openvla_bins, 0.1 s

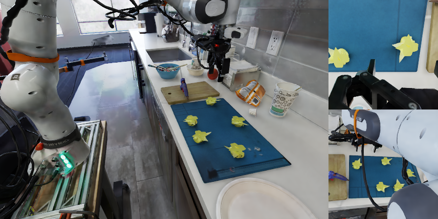R 227 -141 716, 4 83 56, -18 -55 82, 88. Camera 451, -4 -83 -55

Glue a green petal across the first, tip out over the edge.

125 125 119 128 127 127 255
